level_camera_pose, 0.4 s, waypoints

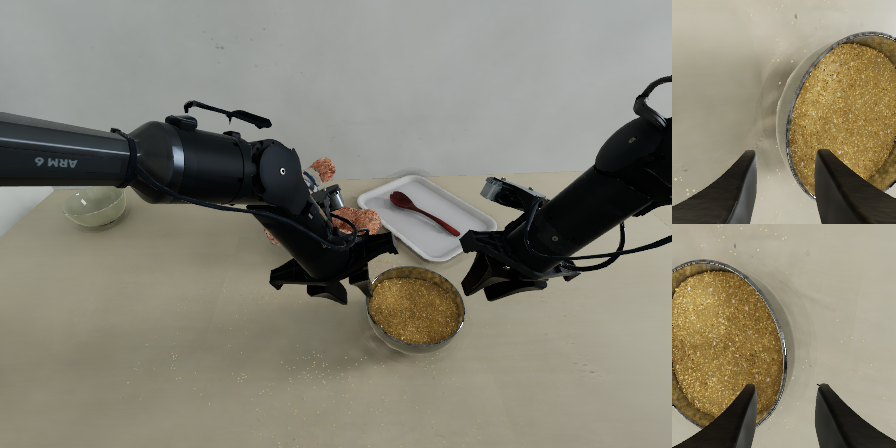R 182 356 290, -42 90 11, 91 42 6, 31. L 10 357 290, 40 91 11, 92 -40 -4, 30. Camera 459, -3 64 77, 100 4 0
R546589322458590511591542506031 L503589322540591511592460496030

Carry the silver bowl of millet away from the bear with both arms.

R541599324458590511591542506027 L507598324540591511591460495027
